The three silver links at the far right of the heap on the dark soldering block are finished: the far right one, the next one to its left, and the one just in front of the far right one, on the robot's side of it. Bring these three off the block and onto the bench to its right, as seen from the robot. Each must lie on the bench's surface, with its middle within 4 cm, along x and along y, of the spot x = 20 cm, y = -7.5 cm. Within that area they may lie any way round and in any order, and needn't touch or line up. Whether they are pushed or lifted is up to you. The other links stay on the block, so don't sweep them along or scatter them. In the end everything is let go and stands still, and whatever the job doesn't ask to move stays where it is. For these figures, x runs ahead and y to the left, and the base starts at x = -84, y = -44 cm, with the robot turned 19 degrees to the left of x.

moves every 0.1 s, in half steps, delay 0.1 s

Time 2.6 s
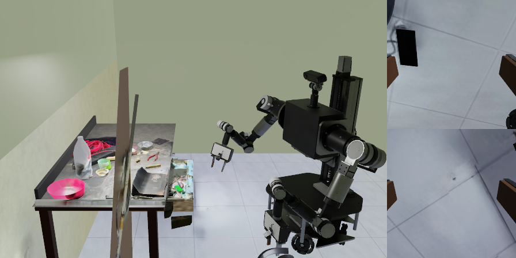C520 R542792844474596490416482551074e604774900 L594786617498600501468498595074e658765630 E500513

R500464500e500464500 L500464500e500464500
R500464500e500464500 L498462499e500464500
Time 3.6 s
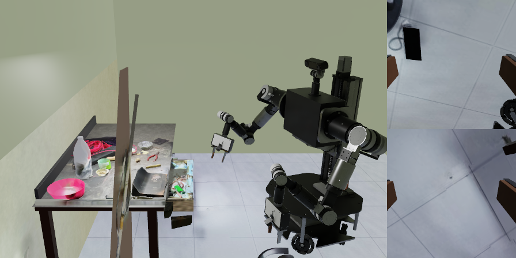C520 R542774844474596490416482551074e604756900 L594768617497600501468498595074e658748630 E500513

R500464500e500464500 L500464500e500464500
R500464500e500464500 L500462500e500464500
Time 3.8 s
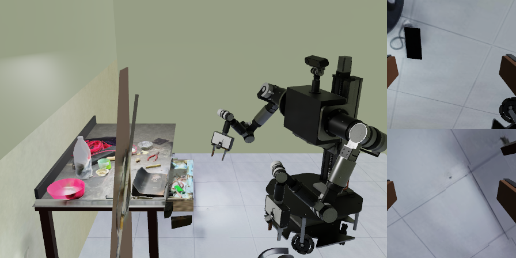C520 R542771844474596490416482551074e604753900 L594765617497600501468498595074e658744630 E500513

R500464500e500464500 L500464500e500464500
R500464500e500464500 L500464500e500464500
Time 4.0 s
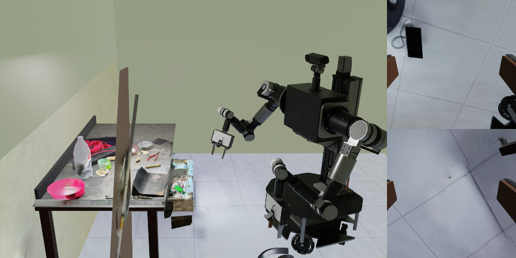C520 R542767844474596490416482551074e604749900 L594761617497600501468498595074e658741630 E500513

R500464500e500464500 L500464500e500464500
R500464500e500464500 L498464499e498464499
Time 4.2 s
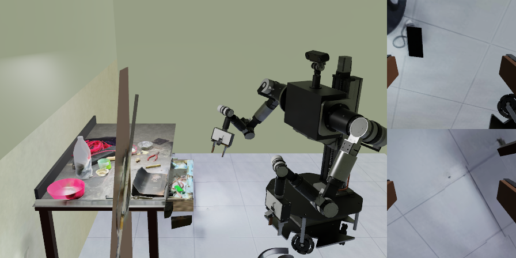C520 R542764844474596490416482551074e604746900 L594758617497600501468498595074e658737630 E500513

R500464500e500464500 L500464500e498464499
R500464500e500464500 L500464500e500464500
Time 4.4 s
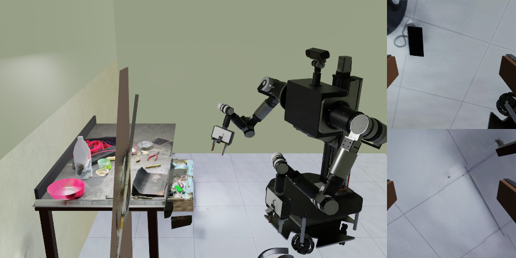C520 R542760844473596490416482551074e604742900 L594754617497600501468498595074e658734630 E500513

R500464500e500464500 L500462500e500464500
R500464500e500464500 L500462500e500464500
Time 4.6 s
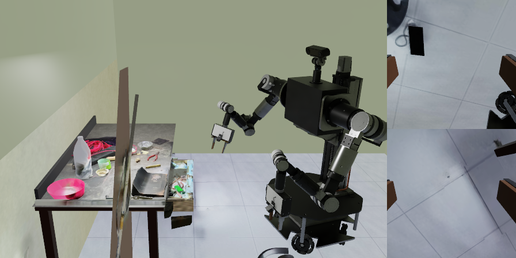C520 R542757844473596490416482551074e604739900 L594751617498600501468498595074e658730630 E500513

R500466500e500464500 L498464499e500464500
R500466500e500464500 L498464499e500464500
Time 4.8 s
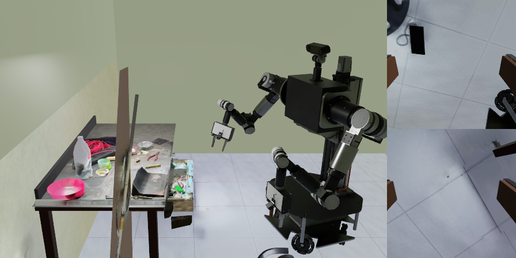C520 R542753844473596490416482551074e604735900 L594747617497600501468498595074e658727630 E500513

R500464500e500464500 L500464500e500464500
R500464500e500464500 L500464500e500464500
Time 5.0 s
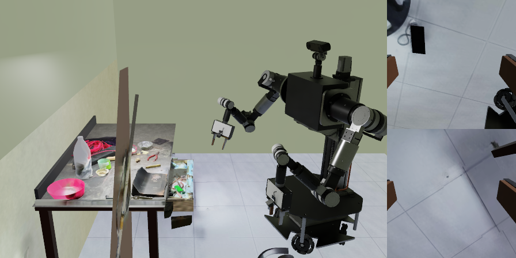C520 R542750844473596490416482551074e604732900 L594744617497600501468498595074e658723630 E500513

R500464500e500464500 L500464500e500464500
R499464502e500464500 L500464500e500464500
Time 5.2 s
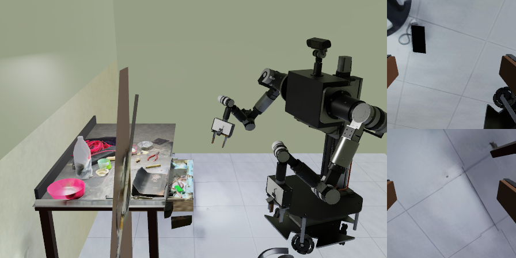C520 R542746844473596490416482551074e604728900 L594740617497600501468498595074e658720630 E500513

R499464502e500464500 L500464500e500464500
R500474500e500474500 L500474500e500474500
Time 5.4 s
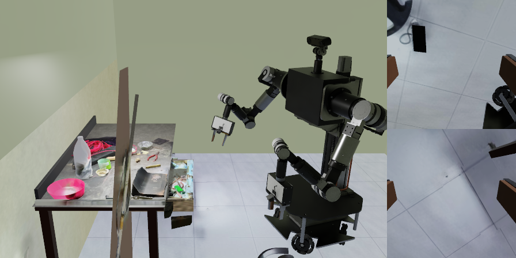C520 R542743844473596490416482551074e604725900 L594737617497600501468498595074e658717630 E500513

R500488500e500488500 L500488500e500488500
Re502496501 L497496501e500494500
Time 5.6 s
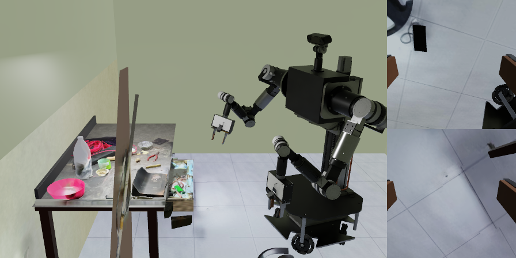C520 R542741844474596490416482551074e603724900 L594735617498600501468498595074e658715630 E500513

Re504496501 Le502496501
Re504496501 Le501496503
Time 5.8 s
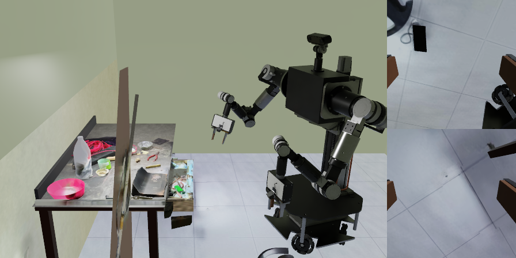C520 R542741844473596490416482551074e603724900 L594735617497600501468498595074e657715630 E500513

Re504496499 Le501496503
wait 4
L496490499500516500500
L492482499500532500500
L488470498498536499500
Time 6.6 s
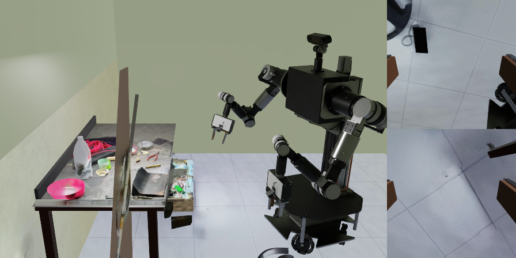C520 R542741844473596490416482551074e603724900 L593733617498600501480498598074e656713628 E500513

L484462499498536499500
L477458499500536500500
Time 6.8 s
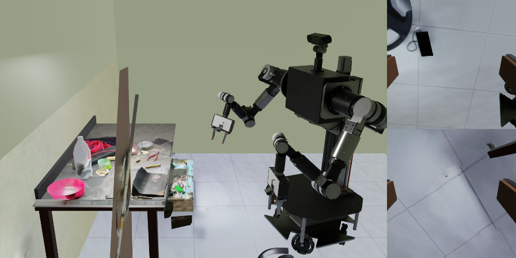C520 R542741844473596490416482551074e603724900 L591730617498600501494499600074e654711625 E500513

L475454498500536500500
L475452498498536499500
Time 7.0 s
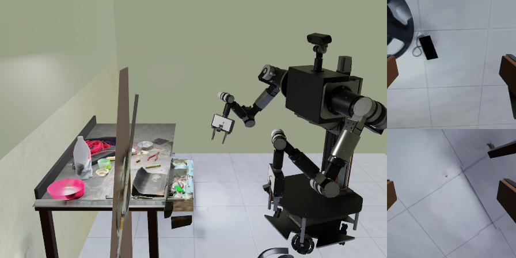C520 R542741844473596490416482551074e603724900 L589725617498600501508499600074e651707622 E500513

L475454498498536499500
L473456499499536502500
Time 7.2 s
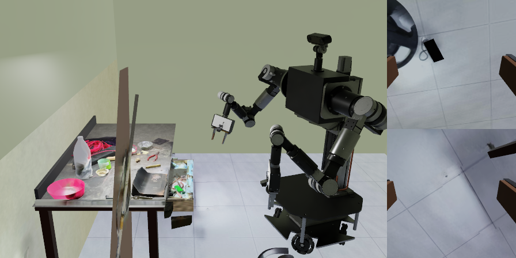C520 R542741844473596490416482551074e603724900 L586720617499600501522499598074e648703619 E500513

L471456499499536502500
L471456499498536499500
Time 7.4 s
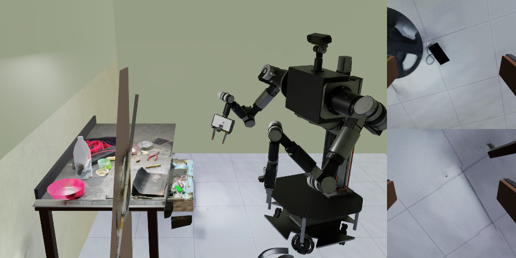C520 R542741844473596490416482551074e603724900 L583716617498600501535499594074e645698616 E500513

L471456499498536499500
L469456498500536500500
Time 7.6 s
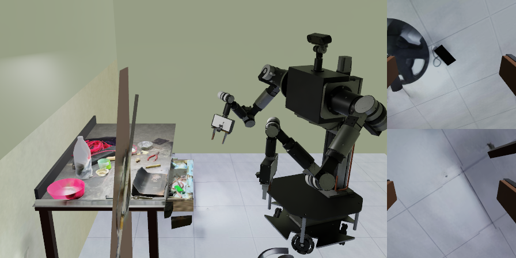C520 R542741844474596490416482551074e603724900 L580711617499600501548500588074e642693614 E500513

L469458498500536500500
L469460498498536499500
